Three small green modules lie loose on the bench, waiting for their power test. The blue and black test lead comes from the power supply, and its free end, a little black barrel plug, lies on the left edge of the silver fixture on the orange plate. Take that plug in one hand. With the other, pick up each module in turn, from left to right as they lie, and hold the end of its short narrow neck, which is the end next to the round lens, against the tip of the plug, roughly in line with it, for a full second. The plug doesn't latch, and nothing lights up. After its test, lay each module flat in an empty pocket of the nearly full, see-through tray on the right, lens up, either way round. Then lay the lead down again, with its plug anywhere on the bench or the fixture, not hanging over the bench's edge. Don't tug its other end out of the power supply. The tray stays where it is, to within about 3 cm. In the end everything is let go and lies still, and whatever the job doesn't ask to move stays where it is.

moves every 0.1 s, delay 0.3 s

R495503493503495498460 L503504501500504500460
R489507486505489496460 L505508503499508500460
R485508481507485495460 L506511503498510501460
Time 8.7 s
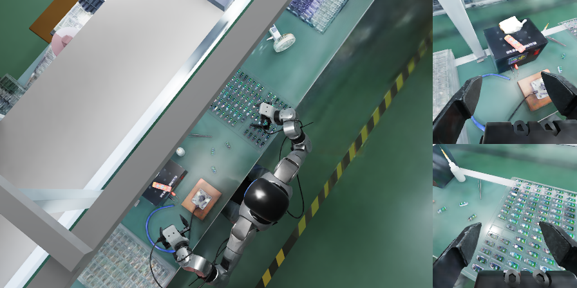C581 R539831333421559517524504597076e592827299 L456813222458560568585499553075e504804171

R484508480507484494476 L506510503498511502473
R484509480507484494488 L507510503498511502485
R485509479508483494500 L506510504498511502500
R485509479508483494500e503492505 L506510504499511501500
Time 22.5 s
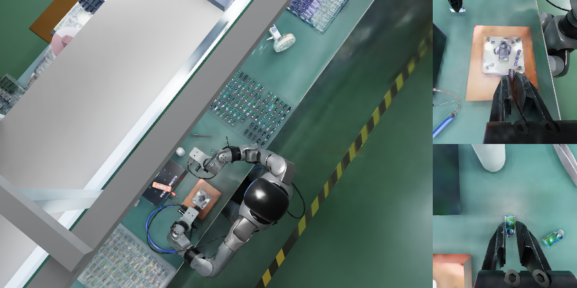C581 R480862287460589521558506581012e538831293 L480854233544566561584494446008e494805179

R486481487490494514490e502506494 L492485512509480493493
R486482488491495514490 L493487511508479493493
R486482488491495513490 L492487511508479493493
R487482485490494513490 L492487512509479493493
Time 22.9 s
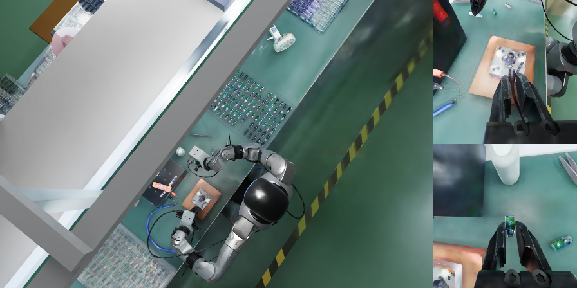C581 R475855283444582507550527582012e540832293 L479849235533556576594486470008e495796179

R488482483490494513490 L490486513510479494493
R489482483490494513490e500505491 L491489509509478493493
R490481482490494512490e499505489 L493493504507478491493
R492481482491494511490 L494495503506478490493
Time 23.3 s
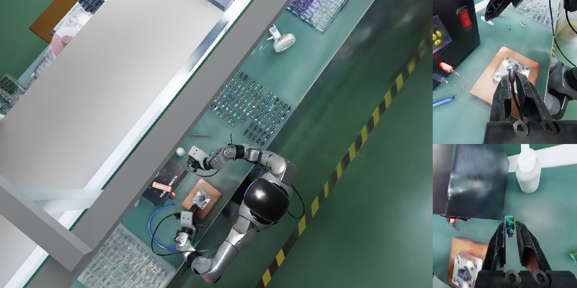C581 R471850279434575496541541582012e540833292 L477845238521547586597480487008e493789182

R494481483492494509490 L495496502505478490493
R495482480491494509490 L495496502505478490493
R495478473489492510490 L495496502505479491493e505498496
R495474467487491511490 L495496502504479491493e505499494
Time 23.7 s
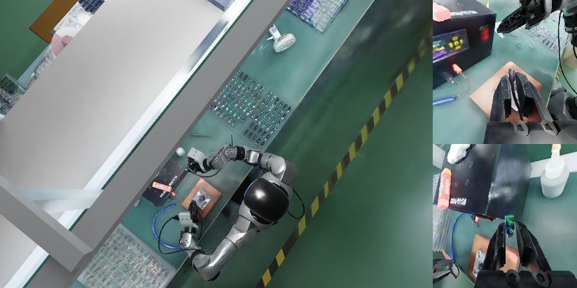C581 R469845275426566486532553579012e540834289 L476841241501537593594468512008e493785185

R495470462486490512490e494503484 L497498502504480490493
R495469462485490512490e493503482 L500502499503480488493
R495470462486490511490 L498499501504480489493
R495474468488492510490 L498496502505480490493
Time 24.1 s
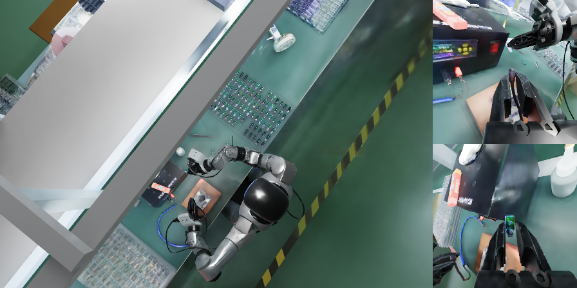C581 R468843270424561478526560575012e540835287 L474838244484531594586459529008e494785184

R497480477491495508490 L499499501503486493493
R497484484494497506490e498500494 L500501499501493496493e503503495
R496485483494497506490 L500501499501493496493
R496485484494497506490e498499496 L501503498500494496493e502503496
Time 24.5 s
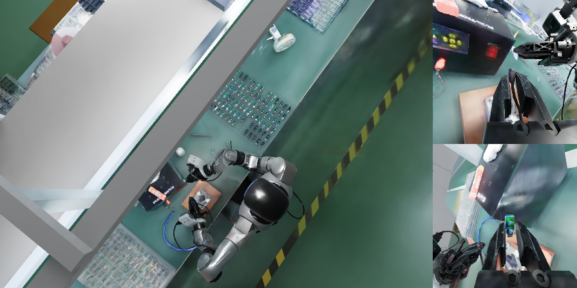C581 R467837260422551464515572568012e539836283 L473836245467528590573447543008e494785183

R495484481493496507490 L503504499500492494493
R496486480493496506490 L501500501502492495493
R496487483494497506490e498499497 L502499501502495497493e501505496
R497489488495497504490 L502500500
